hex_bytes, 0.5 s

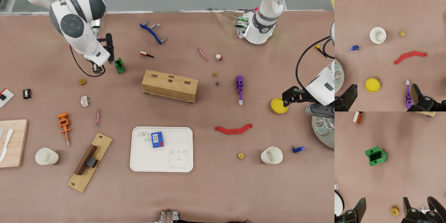R -339 848 541, -11 97 23, 15 25 -96, 60. L 428 669 250, 1 100 -4, -99 2 17, 84. Camera 1050, -2 94 33, 100 2 0

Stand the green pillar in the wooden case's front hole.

A177829E28037BA511495800800800800800800000
